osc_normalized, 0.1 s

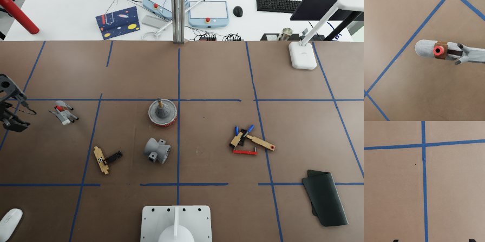R 400 -827 210, 3 9 -100, -5 -99 -9, 88. L 446 569 178, 18 27 -95, -70 -64 -31, 88. Camera 227 -15 696, 35 -1 -94, -1 -100 1

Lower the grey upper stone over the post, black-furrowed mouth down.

[0.000, 0.000, 0.000, 0.000, 0.000, 0.000, -1.00, -0.028, -0.170, -0.022, -0.001, 0.021, -0.122, -1.00]
